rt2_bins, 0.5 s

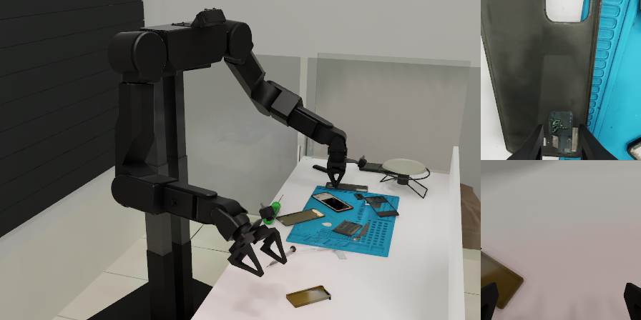R 607 -275 123, 84 -8 -53, 0 -99 15, 99. L 386 495 22, 1 0 -100, 38 -92 0, 27. Base. Camera 1217 -1219 797, -56 75 -34, 80 60 0

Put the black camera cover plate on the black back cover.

0 128 128 128 128 128 128 3 132 122 138 124 130 109 180 128 128 128
